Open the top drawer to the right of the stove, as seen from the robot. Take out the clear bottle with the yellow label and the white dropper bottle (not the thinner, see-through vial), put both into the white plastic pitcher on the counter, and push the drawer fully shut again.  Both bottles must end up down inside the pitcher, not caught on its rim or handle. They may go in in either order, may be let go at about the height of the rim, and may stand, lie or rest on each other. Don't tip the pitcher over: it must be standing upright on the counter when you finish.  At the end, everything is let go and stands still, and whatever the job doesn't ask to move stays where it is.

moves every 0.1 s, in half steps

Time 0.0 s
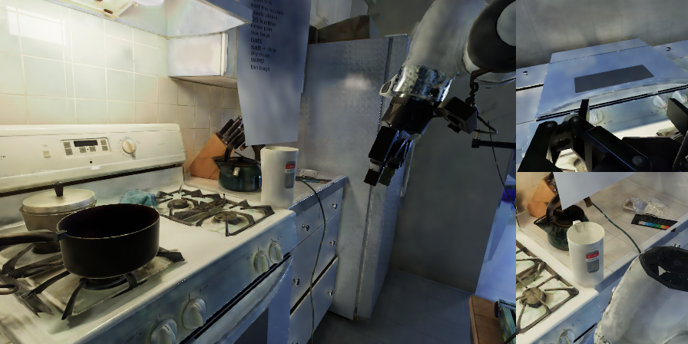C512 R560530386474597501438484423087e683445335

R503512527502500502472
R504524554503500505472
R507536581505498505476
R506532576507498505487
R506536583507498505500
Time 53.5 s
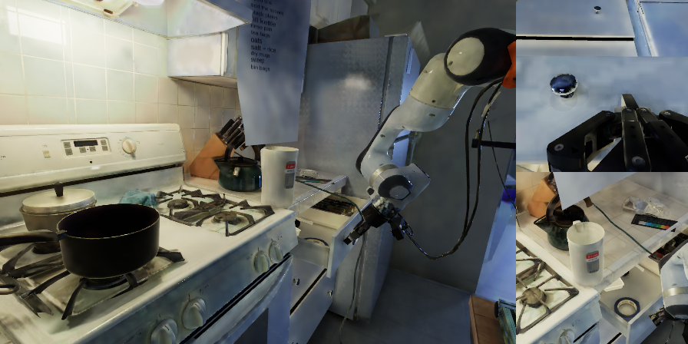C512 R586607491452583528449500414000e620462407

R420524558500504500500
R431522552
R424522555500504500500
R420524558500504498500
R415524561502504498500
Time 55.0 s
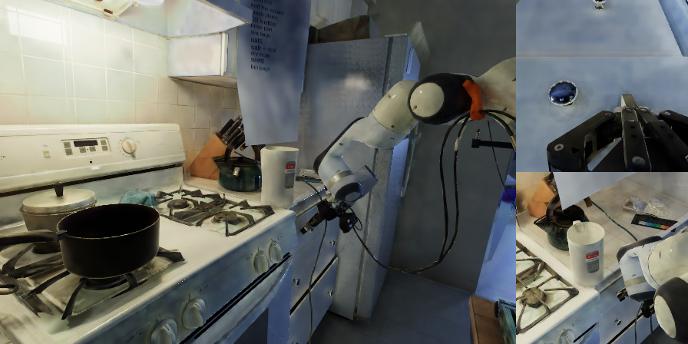C512 R550610514446578531449499414000e606483414

R462520529501504496500
R469520524
R478518518
R483518513
R488516510
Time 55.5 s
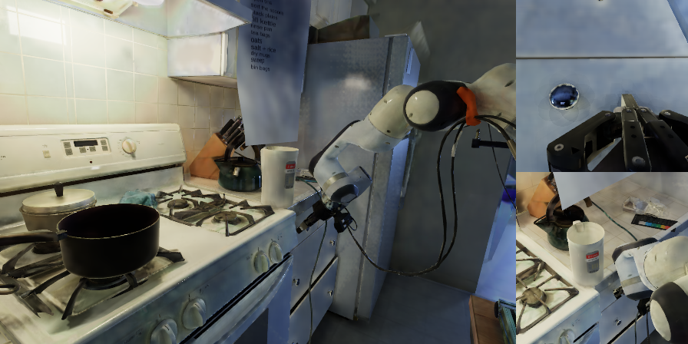C512 R547611516446578532448499414000e605486415

R486514509
R518480489501502496540
R551448469501502496540
R581418449501502496540
R608394427499502496540
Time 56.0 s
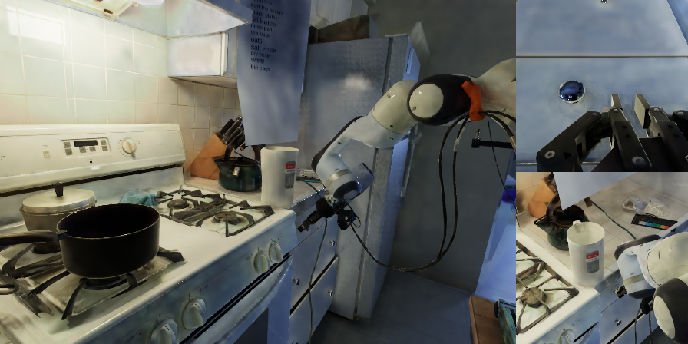C512 R552606516447578533447500415028e607482414

R591412432498500498540
R563438439498500500540
R535470448496498499540
R519492455496498499536
R511502463496498499526
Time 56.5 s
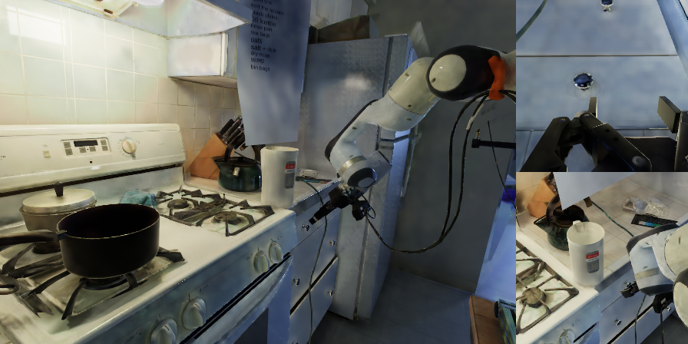C512 R560597511448579534446501416076e612470409

R508502469498496500516
R505496476498498502506
R501492486
R499490494
R500494500
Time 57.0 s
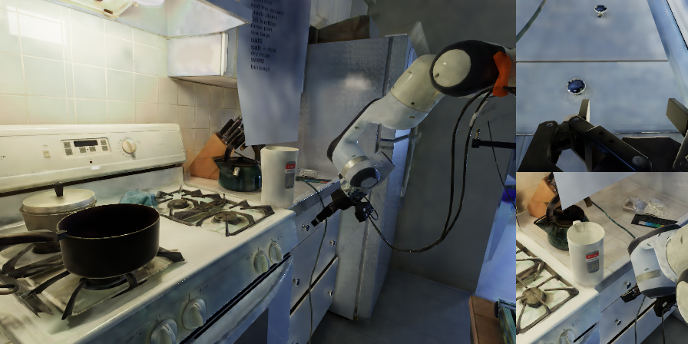C512 R561596507448579532447500415087e613468408

hold
R499502504
R501504504
R501504504
R501504504
R501504504
R501504504
R501504504
R501504504
R501504504
R501504504
R499504504
R499504504
R499502504
R497502504
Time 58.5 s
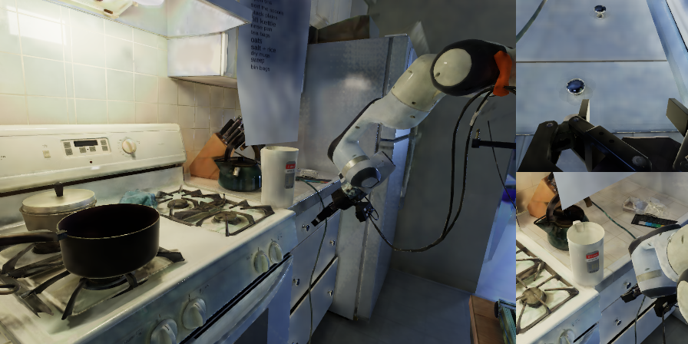C512 R561596507448579532447499415087e613468408

R497500504
R497500504
hold
hold
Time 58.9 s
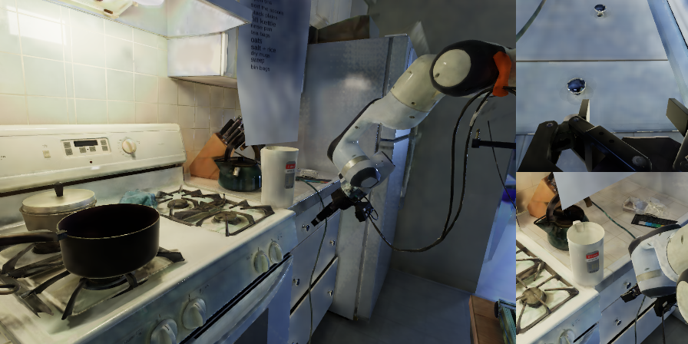C512 R561596508447579532447500415087e613468408

done
